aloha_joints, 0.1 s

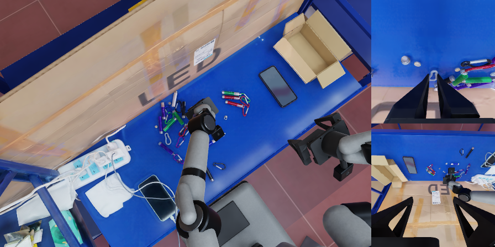R joints 53 81 115 -138 24 -68 -92, 269 -246 326, 54 1 -84, -2 100 0, 89. L joints -51 -14 -65 -39 -76 -26 -51, 540 -107 16, 36 2 -93, -5 100 0, 16. Camera 316 97 1102, 19 -13 -97, -58 -82 0
[-0.884, -0.244, -1.134, -0.677, -1.323, -0.456, -0.888, 0.18, 0.917, 1.418, 2.007, -2.415, 0.427, -1.185, -1.605, 0.99]

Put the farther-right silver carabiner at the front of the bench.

[-0.942, -0.162, -1.192, -0.830, -1.197, -0.423, -0.981, 0.14, 0.917, 1.418, 2.007, -2.415, 0.427, -1.185, -1.605, 0.99]
